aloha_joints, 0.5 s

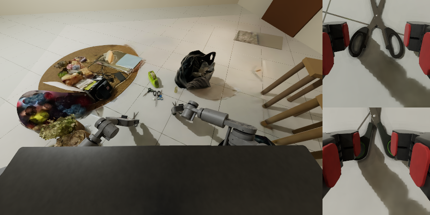R joints 138 -101 8 31 31 -46 -128, 679 -166 28, 42 5 -91, 14 -99 1, 65. L joints -82 -92 124 -98 17 67 -25, 569 288 45, 45 -9 -89, -22 -98 -2, 106. Torso joints 35. Base. Camera 139 1 960, 53 0 -85, -1 -100 0
[-1.431, -1.603, 2.161, -1.705, 0.299, 1.168, -0.442, 1.00, 2.404, -1.760, 0.142, 0.547, 0.535, -0.803, -2.226, 0.62, 0.035, 0.000, 0.000, 0.000]

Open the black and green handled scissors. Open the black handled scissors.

[-1.431, -1.603, 2.161, -1.705, 0.299, 1.168, -0.442, 1.00, 2.420, -1.732, 0.080, 0.583, 0.577, -0.801, -2.194, 0.68, 0.035, 0.000, 0.000, 0.000]
